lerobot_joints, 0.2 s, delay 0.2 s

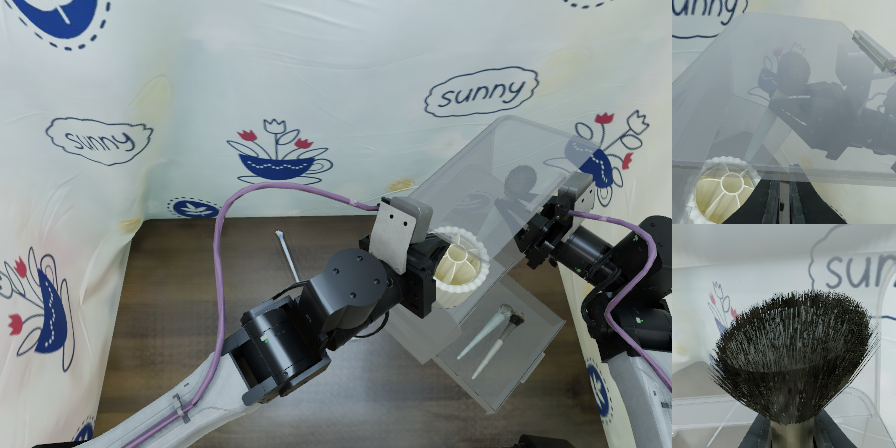R joints -8 67 59 0 -50 -3, 361 -231 397, 73 67 -8, 67 -74 -6, 18. L joints -58 90 95 -16 -4 -28, 274 -105 451, 58 -79 -20, -67 -60 45, 5. Camera 60 40 938, 45 -3 -89, -3 -100 2
{"right_j1.pos": -7.9, "right_j2.pos": 66.7, "right_j3.pos": 58.9, "right_j4.pos": 0.3, "right_j5.pos": -50.4, "right_j6.pos": -2.9, "right_grip.pos": 20, "left_j1.pos": -57.8, "left_j2.pos": 90.3, "left_j3.pos": 95.4, "left_j4.pos": -16.3, "left_j5.pos": -4.0, "left_j6.pos": -28.0, "left_grip.pos": 5}

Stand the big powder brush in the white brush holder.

{"right_j1.pos": -6.1, "right_j2.pos": 67.0, "right_j3.pos": 56.2, "right_j4.pos": 7.4, "right_j5.pos": -49.0, "right_j6.pos": -2.2, "right_grip.pos": 0, "left_j1.pos": -57.8, "left_j2.pos": 90.3, "left_j3.pos": 95.4, "left_j4.pos": -16.3, "left_j5.pos": -4.0, "left_j6.pos": -28.0, "left_grip.pos": 5}
